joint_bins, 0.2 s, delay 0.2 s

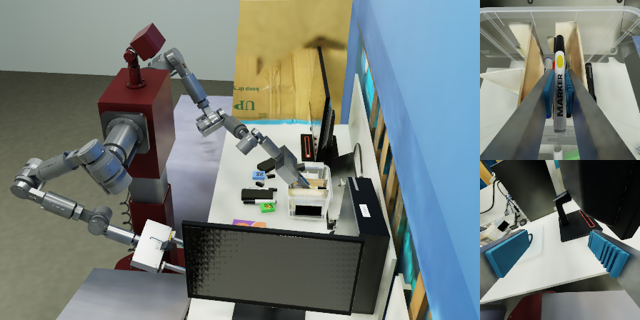R joints 32 -100 84 123 -24 3 -148, 227 -385 163, 93 0 -36, -12 -94 -32, 74. L joints -124 -106 147 -63 15 75 -63, 595 113 105, 65 2 -76, 4 -100 0, 12. Camera 503 -1498 1314, -9 82 -56, 99 10 0

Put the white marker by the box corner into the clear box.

128 128 128 128 128 128 128 255 122 128 134 141 116 122 124 0
